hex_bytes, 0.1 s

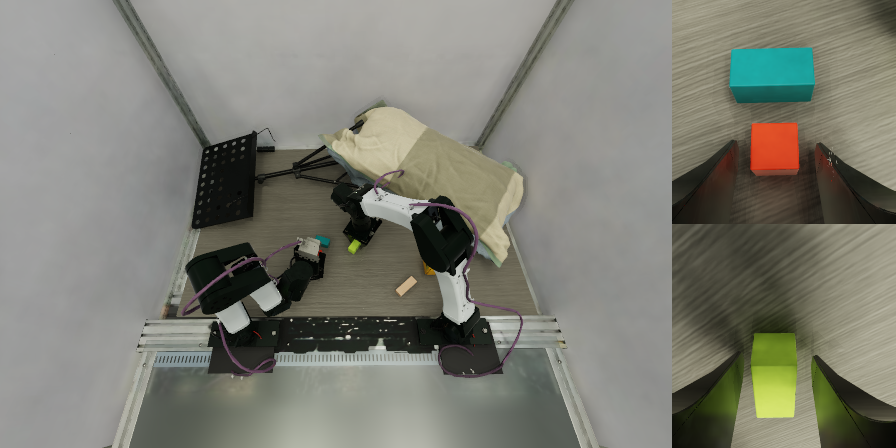R 50 833 402, 11 99 13, 82 -2 -57, 45. L -90 833 356, 31 33 89, 94 1 -33, 49. Camera 854, -3 87 49, 100 3 0

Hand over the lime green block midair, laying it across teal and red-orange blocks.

7FB8038027EE7FA7F49148137F07868087FB80270B
